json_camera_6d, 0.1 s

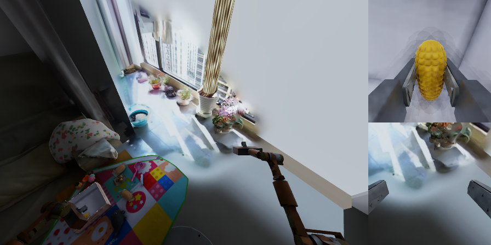R 415 193 939, -2 5 100, 100 0 2, 84. L -610 580 759, -1 71 71, 84 39 -37, 23. Base. Camera 995, 2 -70 -71
{"right": {"position": [0.415, 0.193, 0.939], "rotation": [-0.003, -0.999, 0.050, 1.000, -0.002, 0.017], "gripper": 0.084}, "left": {"position": [-0.610, 0.580, 0.759], "rotation": [0.539, -0.593, 0.598, 0.842, 0.389, -0.374], "gripper": 0.023}, "base": [0.000, 0.000, 0.000]}

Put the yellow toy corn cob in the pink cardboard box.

{"right": {"position": [0.416, 0.193, 0.939], "rotation": [-0.003, -0.999, 0.050, 1.000, -0.002, 0.017], "gripper": 0.084}, "left": {"position": [-0.609, 0.582, 0.762], "rotation": [0.540, -0.592, 0.599, 0.842, 0.389, -0.374], "gripper": 0.019}, "base": [0.000, 0.000, 0.000]}
